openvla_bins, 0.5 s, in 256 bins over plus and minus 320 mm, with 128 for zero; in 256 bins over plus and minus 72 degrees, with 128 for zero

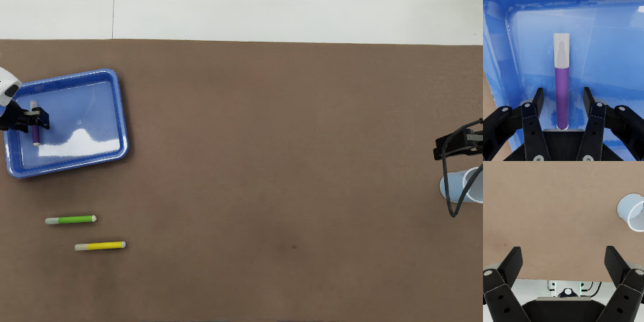R 390 -11 559, -5 23 97, 100 0 5, 88. L -570 -94 867, -1 17 98, 99 -16 4, 56. Camera 865, 2 -15 -99

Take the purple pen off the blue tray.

128 128 128 128 128 128 255 128 127 124 130 128 128 0
